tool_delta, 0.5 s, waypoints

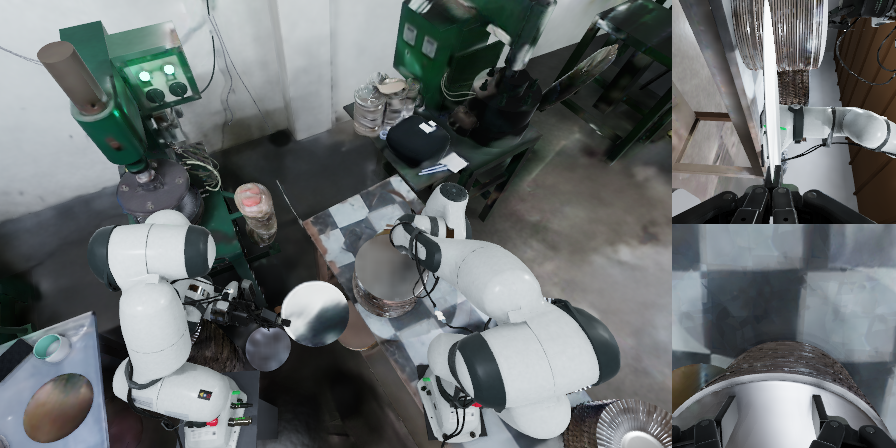R 253 1061 513, -7 100 1, 47 4 -88, 65. L -156 1113 303, 98 6 -21, 7 -100 3, 2. Camera 1211, 0 86 51, 100 0 0

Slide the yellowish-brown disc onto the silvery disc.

R499510512499500499499 L475495420498521492498
